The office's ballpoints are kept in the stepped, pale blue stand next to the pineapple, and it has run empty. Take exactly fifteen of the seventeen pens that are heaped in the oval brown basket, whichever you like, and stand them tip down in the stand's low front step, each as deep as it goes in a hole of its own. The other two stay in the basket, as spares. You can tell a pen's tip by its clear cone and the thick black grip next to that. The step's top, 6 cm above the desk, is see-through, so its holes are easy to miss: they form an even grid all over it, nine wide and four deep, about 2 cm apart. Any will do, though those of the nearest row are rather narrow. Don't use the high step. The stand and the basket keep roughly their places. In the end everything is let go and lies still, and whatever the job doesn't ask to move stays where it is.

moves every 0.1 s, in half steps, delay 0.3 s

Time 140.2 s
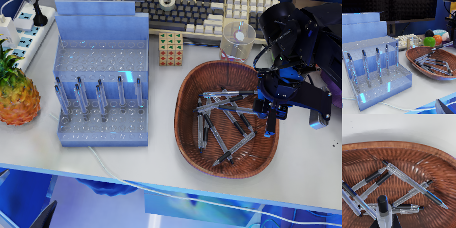C556 R552647351495599511475509404009 L456630305551502586586499449088

R496494500
R498496500
hold
hold
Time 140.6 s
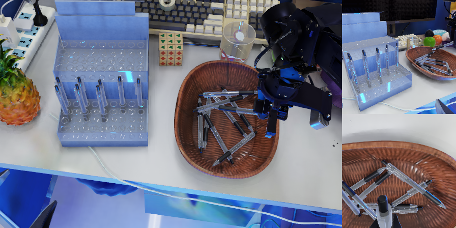C556 R552647351494599511475509404009 L456630305551502586586499449088

hold
R490498501510486499492
R480496505518474499492
R468492508524466497492
R465490510526464495492
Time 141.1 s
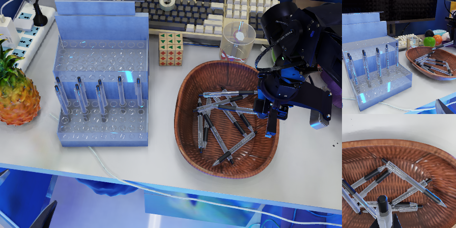C556 R552647351493599512477510403009 L456630305551502586586499449088

R457488510528462493492
R451486512528464491492
R441484513529464489492
R437482513529466489492
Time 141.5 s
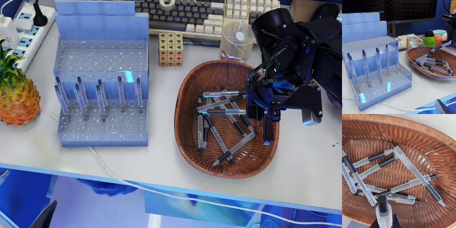C556 R545645351490596525500525403009 L456630305551502586586499449088

R435482511529468487492
R435480511529468487492
R437478511531468486492
R437478513531470486492
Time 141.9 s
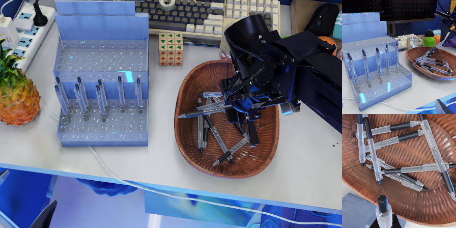C556 R533643352487592538523540411009 L456630305551502586586499449088

R437478513531470484492
R435480513531470482492
R437482513531472480492
R439482513531472480492
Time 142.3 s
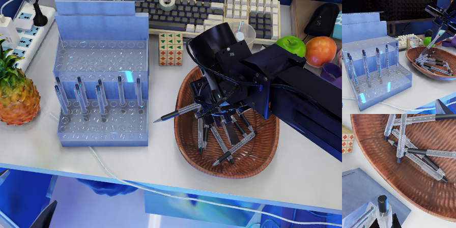C556 R520639353485585551545552427009 L456630305551502586586499449088

R445480515533474480492
R449480515533474480492
R453484516533476478492
R455488514531476476492
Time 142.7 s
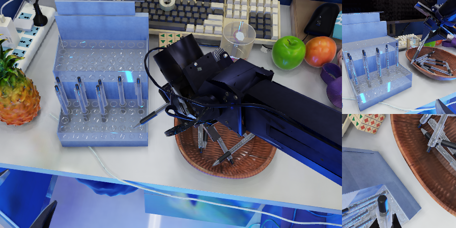C556 R507636354483575564566557450009 L456630305551502586586499449088

R459490512531478476492
R461488512533478476492
R465488514533480474492
R467488514533480474492
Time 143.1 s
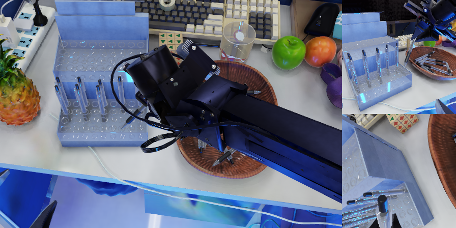C556 R500634355482567572579554470009 L456630305551502586586499449088

R471488513533482472492
R471488513533484472492
R473490513533484472492
R475490513533486472492
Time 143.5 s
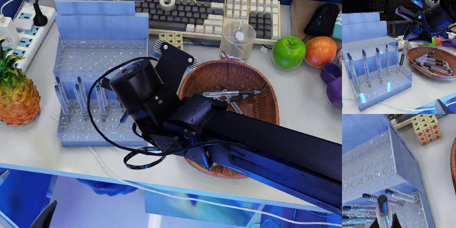C556 R494633357480555581590543492009 L456630305551502586586499449088

R477490513533486472492
R477488511533488472492
R479488511534490470492
R482490509534490470492
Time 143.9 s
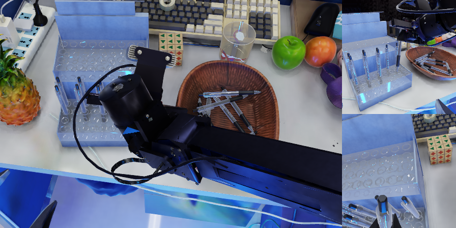C556 R489633358480543588596526509009 L456630305551502586586499449088

R484492509527494477492
R485492511519496487492
R488492509512498493492
R488494509508500498492
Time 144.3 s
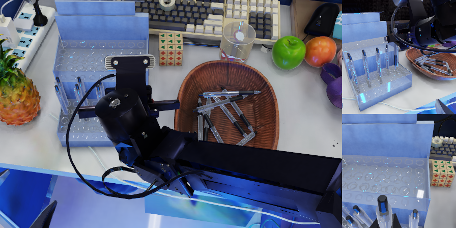C556 R486633360480530593598505520009 L456630305551502586586499449088

R485496511
R490494509
R494494506
R496494504
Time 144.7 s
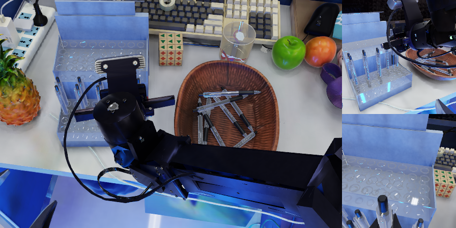C556 R484633361479527594598500522009 L456630305551502586586499449088

R498494504
R498494504
R498494504
R498494502
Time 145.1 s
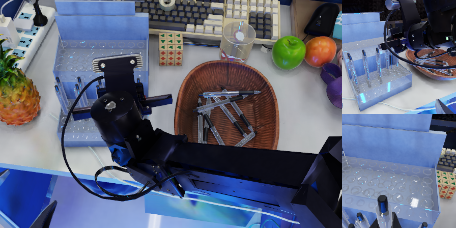C556 R483633361479527594598500522009 L456630305551502586586499449088

R500496502
hold
hold
hold
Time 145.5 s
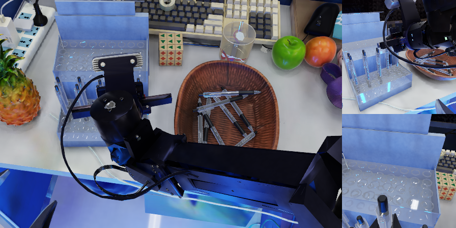C556 R483632362480526594598501521009 L456630305551502586586499449088

R500504502498500498492
R500510502496500498492
R500518502
R502524502
R502528502
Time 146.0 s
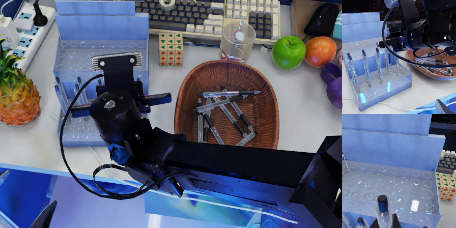C556 R483633362480526594598500521009 L456630305551502586586499449088

R500530500
R500538500
R500542500
R500544500
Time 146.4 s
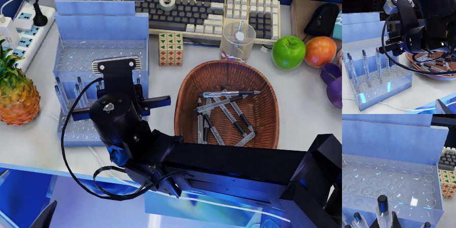C556 R483638362480527594598499521009 L456630305551502586586499449088

R500544502
R500536502
R502528500
R500518500
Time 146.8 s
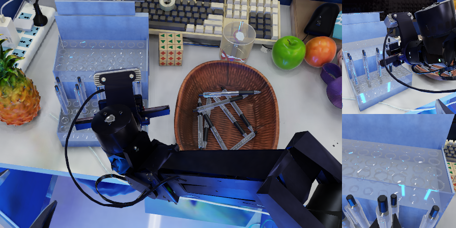C556 R483645363480527594598499521009 L456630305551502586586499449088

R500512500
R500508500498500502514
R500506500498500502513
R502504498498500500510
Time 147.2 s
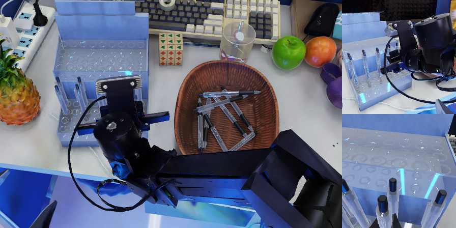C556 R483648363481527594598499520009 L456630305551502586586499449088

R502504498
R500504500
hold
R505500488
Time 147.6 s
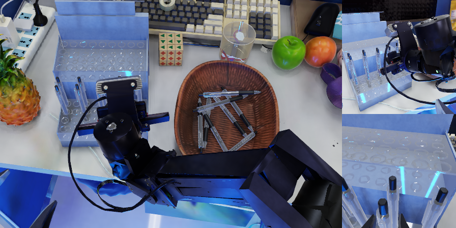C556 R483649363481527594598500520021 L456630305551502586586499449088

R507498476498498496500
R508494466495496484500
R510490462491494472500
R522494459488494463500
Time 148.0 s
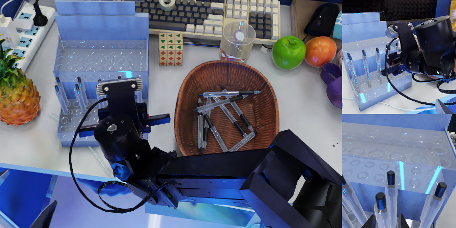C556 R484650361480529594598499521021 L456630305551502586586499449088

R530500455486492459500
R548504460486490457500
R564506467486488457500
R573508492484486457500
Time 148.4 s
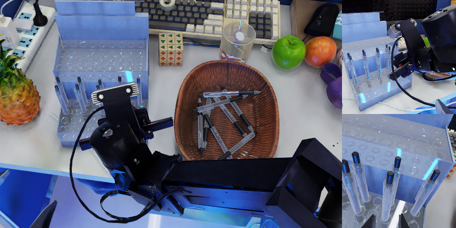C556 R487648354482539590595483526021 L456630305551502586586499449088

R574510512484484459500
R571514524482482459500
R567516529482482461500
R537510516489486475500
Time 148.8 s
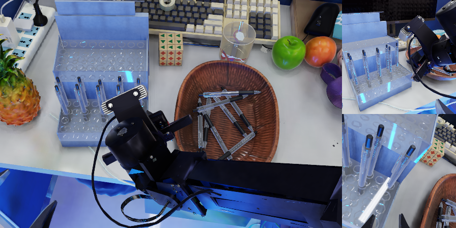C556 R501649352488553584584461537021 L456630305551502586586499449088

R533506520489484475500
R543506530485480471500
R554508539482478465500
R550512535482476465500
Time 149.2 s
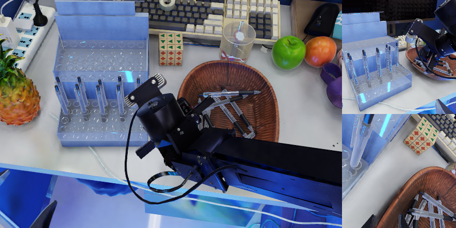C556 R509651356491561579574451546021 L456630305551502586586499449088

R541516526480474465500
R539518524478474465500
R537514522478472467500
R535514518478472467500
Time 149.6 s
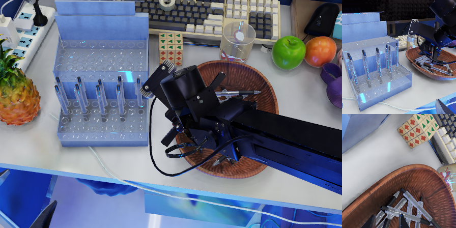C556 R519652364495570571557444560021 L456630305551502586586499449088

R531514514478470469500
R527514511476470469500
R528512509475468471500
R526512505475468471500
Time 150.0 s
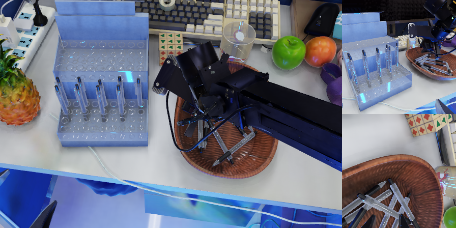C556 R527653370500580560533444576021 L456630305551502586586499449088

R524512503475468473500
R522512501473468475500
R522512499473466477500
R522512497473466477500
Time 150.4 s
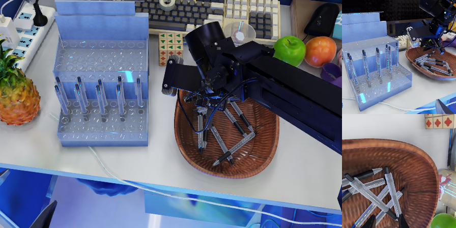C556 R531654373504587550512450586021 L456630305551502586586499449088

R518510495471466477500
R516510493471466479500
R511510489479476487500
R513508489479476487500
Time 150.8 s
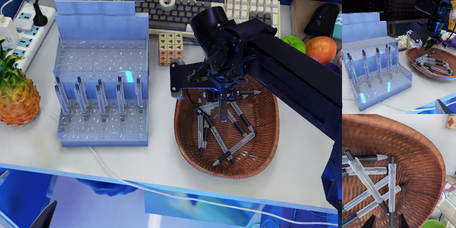C556 R535655375508592538489463592021 L456630305551502586586499449088

R510506493475472485500
R516508491477474487500
R519510487479478489500
R512506491486486495500
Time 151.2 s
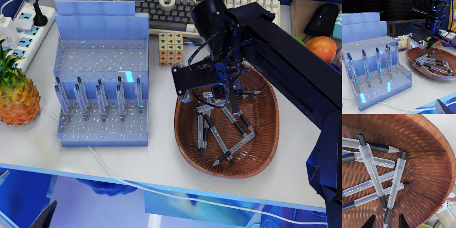C556 R537655376512596527470478593021 L456630305551502586586499449088

R504504490490492497500
R501504490494496500500
R499504490
R498504492
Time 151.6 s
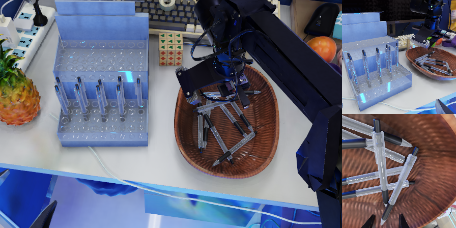C556 R539656375513597522463484592021 L456630305551502586586499449088

R498502492
R500502494
R500500496
hold
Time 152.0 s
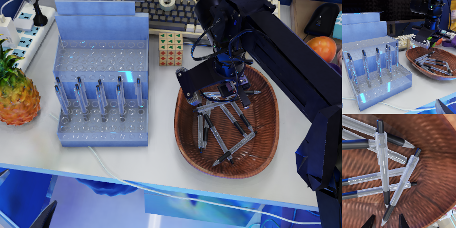C556 R539656375513597521463485591021 L456630305551502586586499449088

hold
hold
hold
R490512496
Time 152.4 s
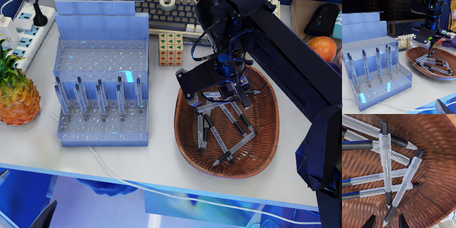C556 R539656374513597520462486591021 L456630305551502586586499449088

R482524491
R480540495
R484546503
R496544510
R499542514
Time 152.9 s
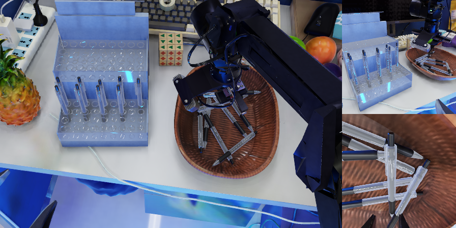C556 R536661372513597519461488591021 L456630305551502586586499449088

R501536512
R503528510
R504520508
R504518508
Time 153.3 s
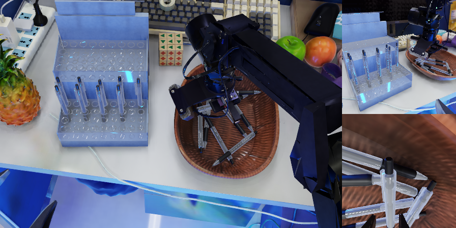C556 R536669373513597520461486591021 L456630305551502586586499449088

R504514506
R504512504
R504506502
R502504502
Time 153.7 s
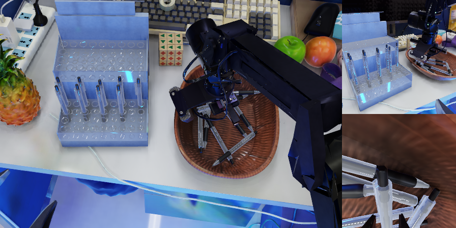C556 R536671374513597520462486591021 L456630305551502586586499449088

R502504502500502498479
R502504502500502498479
R502502502500500498492
R502500500500500498492
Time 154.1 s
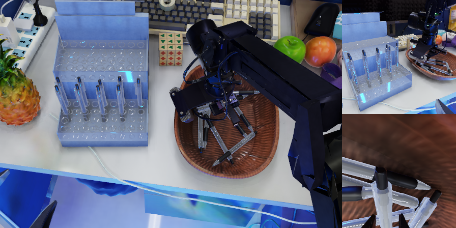C556 R536672374513597520462486591009 L456630305551502586586499449088

R502500500500500498492
R502492500
R500484500
R500472500
R500464500
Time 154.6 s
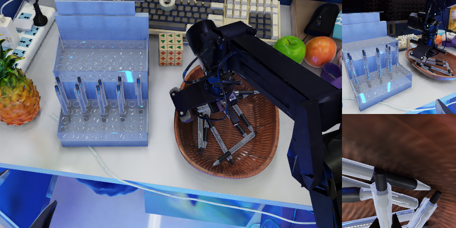C556 R536672375513597520462486591009 L456630305551502586586499449088

R500450500504502502492
R500436500506504504492
R498422502513514511492
R498418502519522517492
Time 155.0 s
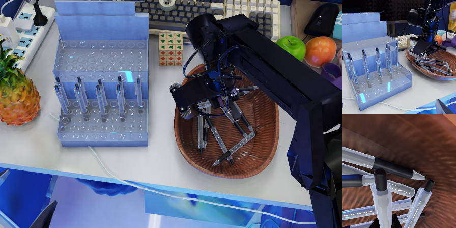C556 R536667375514597520462487591009 L456630305551502586586499449088

R498422502521524521492
R496426504523524523492
R496452504515516517492
R496476506507508510492
